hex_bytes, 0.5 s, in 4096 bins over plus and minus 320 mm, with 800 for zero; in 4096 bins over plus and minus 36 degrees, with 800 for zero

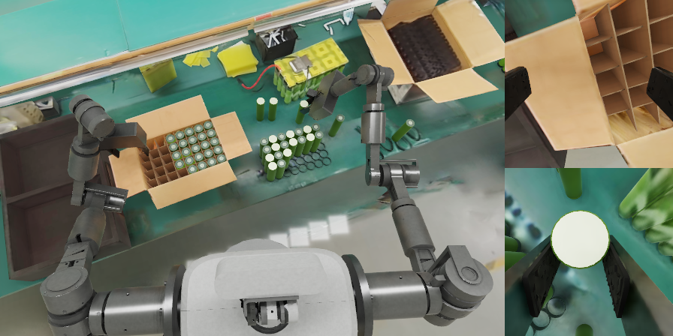R 202 1099 647, -43 89 17, 37 0 93, 32. L -413 1015 421, 4 100 1, 100 -4 5, 94. Camera 1234, 0 94 34, 100 0 0

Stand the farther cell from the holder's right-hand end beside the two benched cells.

89280B85478381A8E5FFF800800800800800800000
